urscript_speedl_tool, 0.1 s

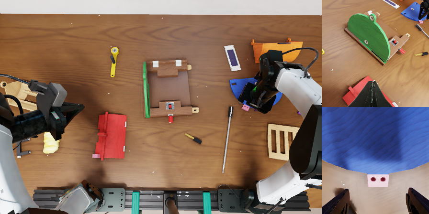R 322 748 261, 0 100 0, 87 0 -49, 55. L -219 552 183, 68 53 50, 68 -22 -70, 0. Camera 786, 0 95 32, 100 0 0

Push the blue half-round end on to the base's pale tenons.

speedl(in_tool([-0.002, 0.001, 0.031, 0.00, 0.00, 0.00]), a=5) # right
rq_move(99) # right
speedl(in_tool([-0.004, -0.002, 0.000, 0.00, 0.00, 0.00]), a=5) # left
rq_move(255) # left
